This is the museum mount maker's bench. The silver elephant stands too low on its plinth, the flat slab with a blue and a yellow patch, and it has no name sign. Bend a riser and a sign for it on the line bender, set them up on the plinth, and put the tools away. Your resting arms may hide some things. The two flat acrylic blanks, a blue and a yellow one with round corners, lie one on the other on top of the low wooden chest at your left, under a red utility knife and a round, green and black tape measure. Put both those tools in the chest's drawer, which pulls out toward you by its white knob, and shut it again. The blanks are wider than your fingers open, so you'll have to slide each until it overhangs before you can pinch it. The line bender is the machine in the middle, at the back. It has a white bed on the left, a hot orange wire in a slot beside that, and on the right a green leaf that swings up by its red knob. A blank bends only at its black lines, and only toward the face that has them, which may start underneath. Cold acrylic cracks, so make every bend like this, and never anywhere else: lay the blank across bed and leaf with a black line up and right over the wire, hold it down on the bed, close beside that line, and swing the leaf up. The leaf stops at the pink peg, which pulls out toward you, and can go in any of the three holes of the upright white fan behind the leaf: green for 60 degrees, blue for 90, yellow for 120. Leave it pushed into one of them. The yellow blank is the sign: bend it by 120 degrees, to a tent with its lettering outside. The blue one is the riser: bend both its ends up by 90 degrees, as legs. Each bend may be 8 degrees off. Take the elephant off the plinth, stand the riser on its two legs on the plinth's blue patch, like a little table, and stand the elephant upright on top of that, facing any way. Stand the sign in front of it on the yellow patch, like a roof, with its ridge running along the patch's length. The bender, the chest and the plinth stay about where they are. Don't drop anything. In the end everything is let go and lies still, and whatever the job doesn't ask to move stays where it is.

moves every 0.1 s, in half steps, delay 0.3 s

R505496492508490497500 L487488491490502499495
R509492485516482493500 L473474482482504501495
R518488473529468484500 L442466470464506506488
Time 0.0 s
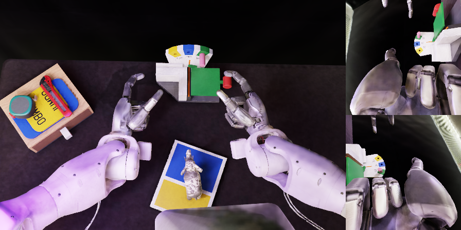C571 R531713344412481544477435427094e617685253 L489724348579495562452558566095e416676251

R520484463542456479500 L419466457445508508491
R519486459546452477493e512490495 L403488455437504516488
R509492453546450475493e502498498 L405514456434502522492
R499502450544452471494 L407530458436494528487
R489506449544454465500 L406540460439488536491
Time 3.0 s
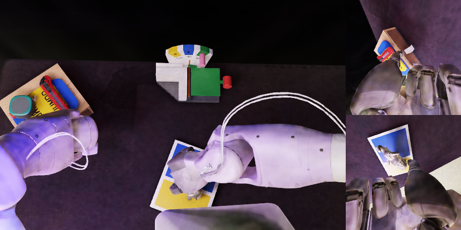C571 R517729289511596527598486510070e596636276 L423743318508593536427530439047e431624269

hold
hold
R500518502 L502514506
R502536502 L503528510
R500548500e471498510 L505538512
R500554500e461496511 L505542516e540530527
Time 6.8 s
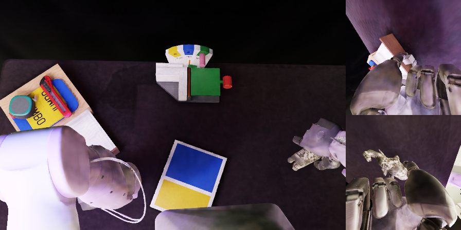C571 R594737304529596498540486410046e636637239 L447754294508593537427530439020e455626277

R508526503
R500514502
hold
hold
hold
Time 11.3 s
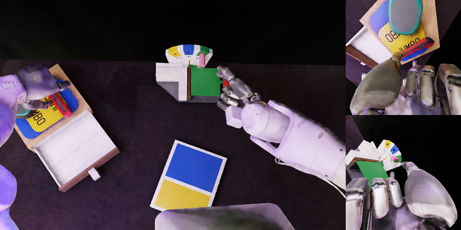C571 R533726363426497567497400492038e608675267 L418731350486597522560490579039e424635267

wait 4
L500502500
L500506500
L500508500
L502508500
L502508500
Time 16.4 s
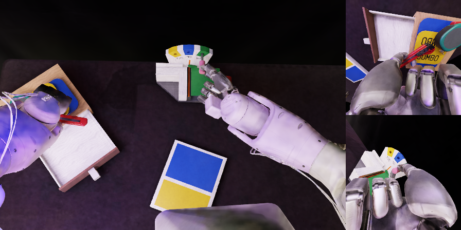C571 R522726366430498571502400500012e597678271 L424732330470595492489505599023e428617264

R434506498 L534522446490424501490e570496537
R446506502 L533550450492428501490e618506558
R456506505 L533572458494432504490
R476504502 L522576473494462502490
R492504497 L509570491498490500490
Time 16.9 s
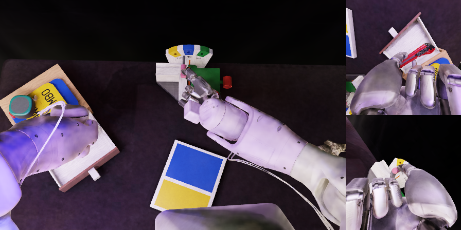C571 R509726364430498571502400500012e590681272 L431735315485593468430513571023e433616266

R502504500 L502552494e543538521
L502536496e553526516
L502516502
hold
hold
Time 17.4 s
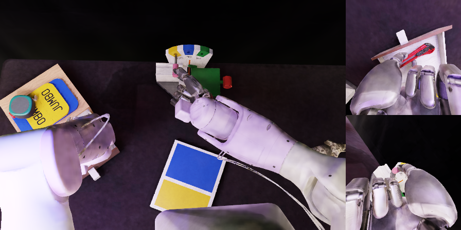C571 R503727365430498571502400500012e585682273 L435753308496592462412514545023e452627277

hold
R500502502
R500500504
R500500506
R499500508
R499498508
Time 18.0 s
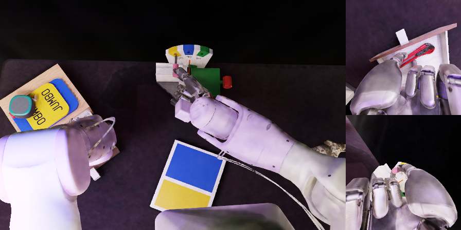C571 R503727365430499571502400500012e585682273 L435754308495592462412514545023e454629278

R499498508
R500500506
R500500506
R499498508
R501498508
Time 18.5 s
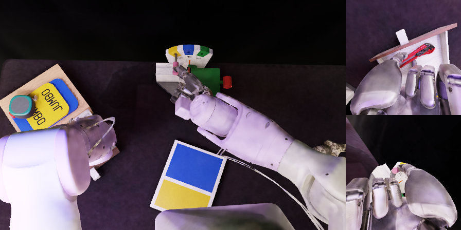C571 R503727367430499571502400500012e584681274 L435754308495592462412514545023e454629278

R502500506
R499500508
R499498508
R501498508
R501500508
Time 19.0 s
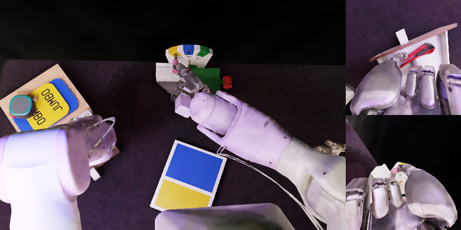C571 R503727368430499571502400500012e583681274 L435754308495592462412514545023e454629278

R499500508
R499498508
R501498508
R501500508
R499500508
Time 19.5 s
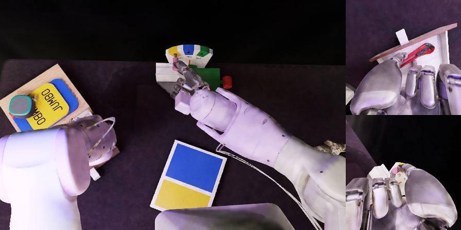C571 R503727370430499571502400500012e581680275 L435754308495592462412514545023e454629278

R500498506
R500498506
R499500508
R500500506
R500498504
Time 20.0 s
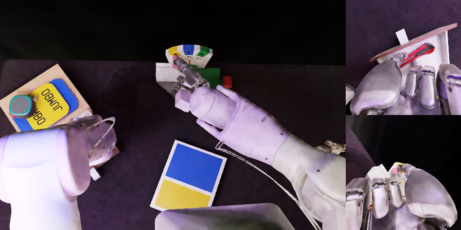C571 R503727372430499571502400500012e580680275 L435754308495592462412514545023e454629278

R502498504
hold
hold
hold
hold
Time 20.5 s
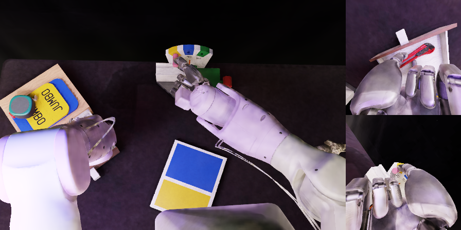C571 R503727373430499571502400501012e579680275 L435754308495592462412514545023e454629278

R500500502500500500527 L500500500500500500515
R500500502500500500527 L500500500500500500515
R500500500500500500519 L500500500500500500514
hold
hold
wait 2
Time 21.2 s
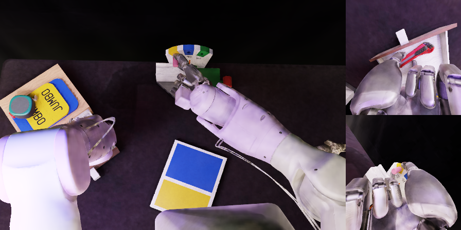C571 R504727373430499571502400500033e579680275 L435754308495592462412514545031e454628277

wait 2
R511500487 L498476504
R524500476 L495452508
R534500474 L477420518504504498509e513434481
R532500472 L458396525508508497509e508416468
R519502485 L431406542516512493523
R506502498 L408424552523516487519
R500498500 L398450561525518488527
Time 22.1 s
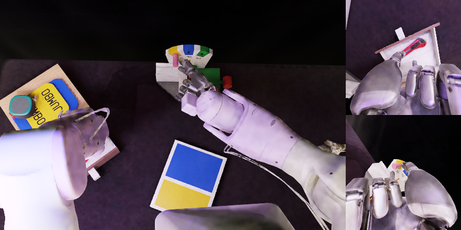C571 R508727368429499571502400500033e586680274 L432742311495593464413514547037e454620275

L395468569525518488520
L395484569523516487518
L397494569521516487510
L423500549515512491506
L446502530510508495500
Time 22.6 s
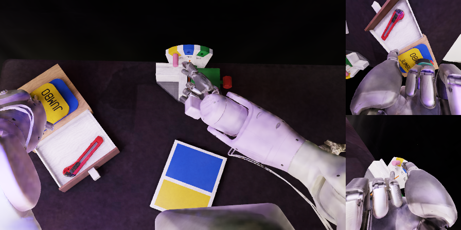C571 R510727367429499571502400500033e589681273 L407726328501599485423511563076e441613268

L475502516504504498500
L494502500
hold
hold
hold
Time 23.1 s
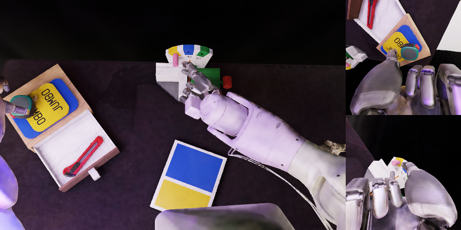C571 R510727367430499571502400500033e589681273 L392726338506600495430508571084e431623268

hold
L500522500
L500544500
L500552498
L498548500
L500528500500500498460
L500508498500500498460
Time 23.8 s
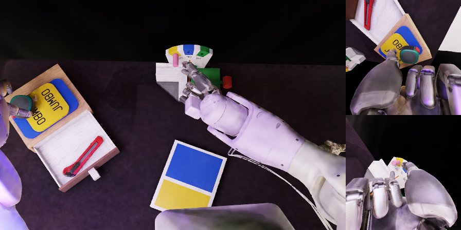C571 R510727367430499571502400500033e589681273 L392730339506600495430508571084e431625269

L500500500500500500478
L500500500500500500478
L500500500500500500478
L506482496500494500490
L513464493500490500490
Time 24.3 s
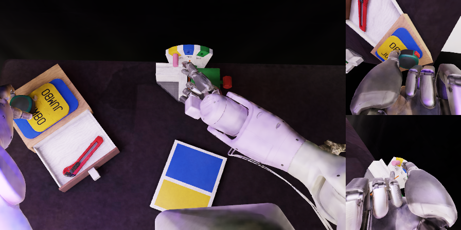C571 R510727367430499571502400500033e589681273 L392736338506600495430508571067e430630270

L544468475502464500490
L573484455502438500490
L588490450500430500490
L588492448500426500490
L586504446500426500490
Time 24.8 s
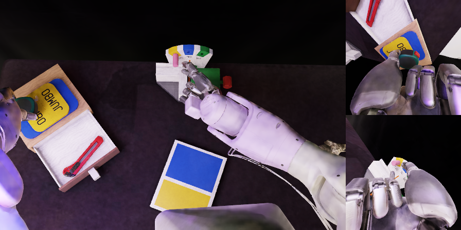C571 R510727367430499571502400500033e589681273 L399732333507600497416508554067e433621269

L580516443500426500490
L564550448500436500490e550528529
L551580455498446500490e551556541
L530578474498468502490
L511566489500486500490
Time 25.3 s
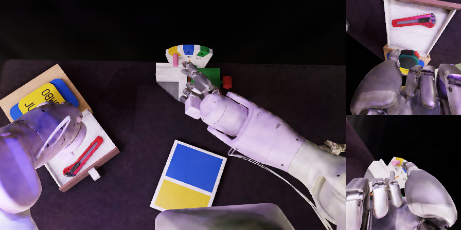C571 R510727367430499571502400500033e589681273 L421734318508600503401508488067e441615269

L502546496
L500532498e533526514
L500516500e535512510
L502504500
hold
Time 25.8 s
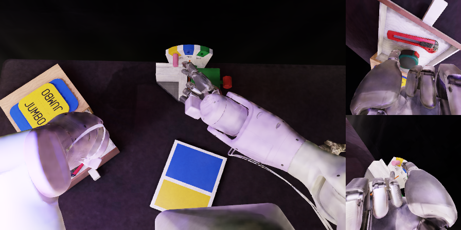C571 R510727367430499571502400500033e589681273 L427750313508600504406508467067e447627276

hold
L500500500500500500514
L500500500500500500513
L500500500500500500510
hold
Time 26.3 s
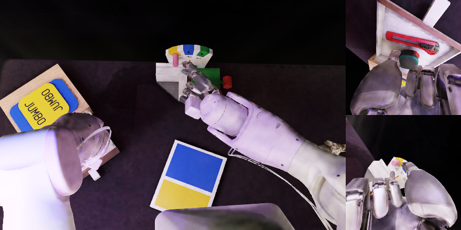C571 R510727367430499571502400500033e589681273 L427752313508600504406509467067e451629277

hold
hold
L502478500
L502456498
L517436485504496500490
L530426470506490498490e524422474
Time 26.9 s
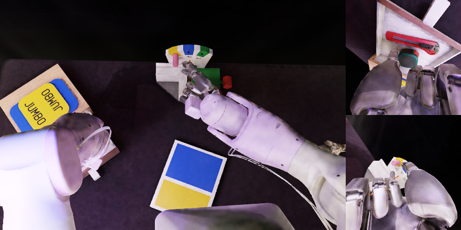C571 R510727367430499571502400500033e589681273 L427752313508600504406509467074e451629277

L549454455512484495472e520440477
L562482442518478495478
L562504436518476495469
L560516438518476493478
L552546443520474493480e467548514
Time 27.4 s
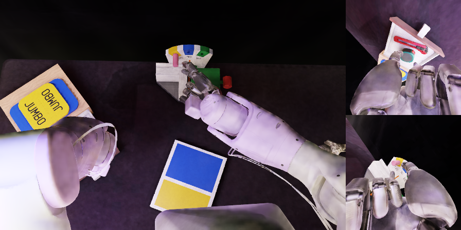C571 R510727367430499571502400500033e589681273 L435738304509599512410513459046e453614272

L543570453520472493490e494572528
L530568466516478495490
L515556481512484495500
L508528495506492496500e529522514
L502506498e528500506
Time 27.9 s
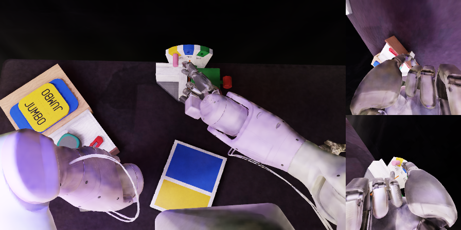C571 R510727367430499571502400500033e589681273 L449749290509594532423527442002e446622274

L502500502
L500500500
hold
hold
L489500515
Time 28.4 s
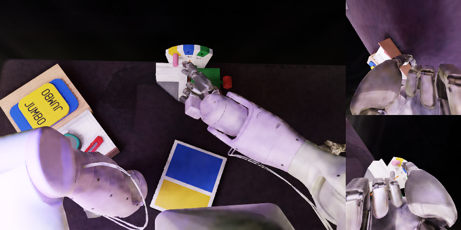C571 R510727367430499571502400500033e589681273 L451754289509593537427531439000e449627276

L476500530
L461500548e518492501
L450500563e528492504
L449498569
L447498569
L447500567
L447500567e512516507
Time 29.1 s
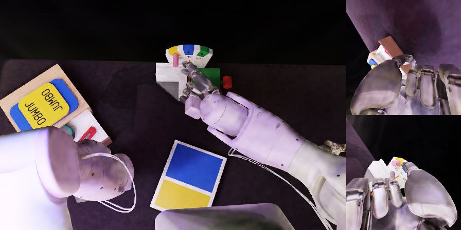C571 R510727367430499571502400500033e589681273 L442754300509593536427531439000e451626276

L456500553e514516507
L467500542
L476500528
L483500521
L491500509
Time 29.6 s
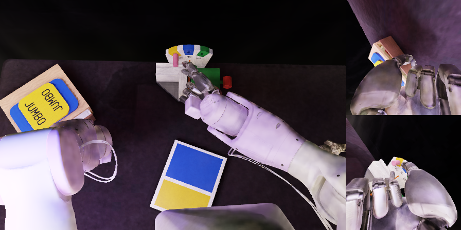C571 R510727367430499571502400500033e589681273 L430754316509593537427531439000e452629277

hold
hold
hold
L504482496
L509464491
